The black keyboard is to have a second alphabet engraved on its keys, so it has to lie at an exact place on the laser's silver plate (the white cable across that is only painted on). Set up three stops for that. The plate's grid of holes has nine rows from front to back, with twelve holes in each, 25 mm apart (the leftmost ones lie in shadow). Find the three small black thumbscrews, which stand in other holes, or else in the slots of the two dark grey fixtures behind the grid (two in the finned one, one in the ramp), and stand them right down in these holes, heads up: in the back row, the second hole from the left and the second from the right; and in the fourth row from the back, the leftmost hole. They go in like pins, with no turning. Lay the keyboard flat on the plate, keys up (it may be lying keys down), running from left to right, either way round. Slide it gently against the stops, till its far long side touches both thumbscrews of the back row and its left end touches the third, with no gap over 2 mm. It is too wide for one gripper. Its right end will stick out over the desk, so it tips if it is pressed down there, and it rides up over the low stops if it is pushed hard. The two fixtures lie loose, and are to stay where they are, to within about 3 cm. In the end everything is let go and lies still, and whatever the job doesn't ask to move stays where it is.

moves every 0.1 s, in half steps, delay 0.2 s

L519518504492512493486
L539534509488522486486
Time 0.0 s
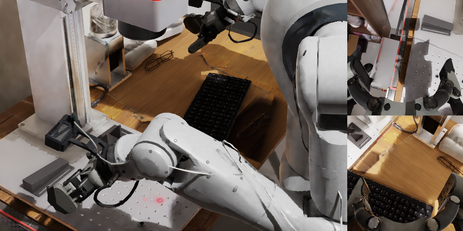C538 R504685572418557497494498600121e620673535 L445685436426561530537499593121e563676398

L548542510485526482477
L549544511482528483484
L548544510482528483476
L551546509483528481483
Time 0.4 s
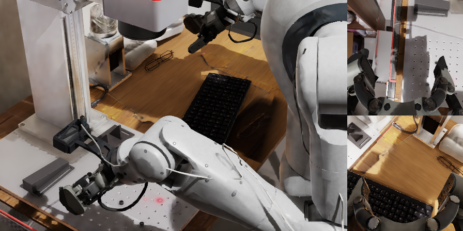C538 R504685572418557497494498600121e620673535 L455693438442573536556504583092e562675392

L549544508482528483476e481486449
L548544510482528483484e474482445
L549544508481530482476
L548544510482530483483
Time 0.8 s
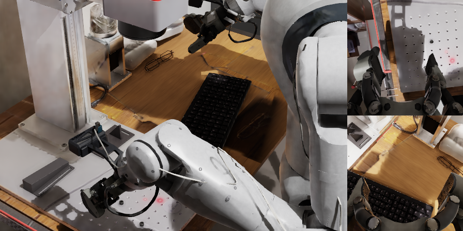C538 R504685572418557497494498600121e620673535 L466703440460584536572505569063e559673385

L547542511482528483476e463480457
L545542510482526483484e457474451
L527526502487518490491
L522522502490516489484
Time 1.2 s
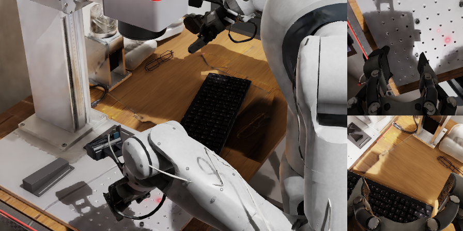C538 R504685572418557497494498600121e620673535 L475711442476592532584503554037e552670378

L524526503489520487485e458478473
L520524505490518489490e453472465
L508522498493508496500
L506520501
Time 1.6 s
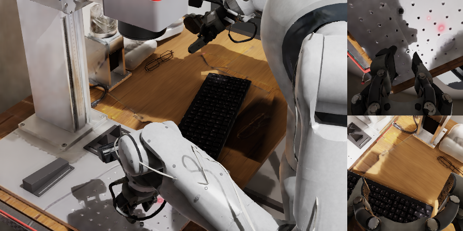C538 R504685572418557497494498600121e620673535 L479715443486595529589499545023e547667374

L505520499e486480473
L507518500e480474467
L503516495
L504514498
